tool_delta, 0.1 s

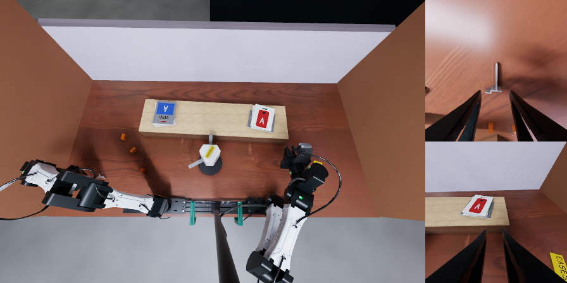R 349 690 219, 6 37 93, 100 -1 -6, 27. L -597 824 98, 2 100 1, -75 1 66, 45. Camera 896, 1 94 34, 100 -1 0

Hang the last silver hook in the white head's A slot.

R500500500500500500501 L498496510501500500479
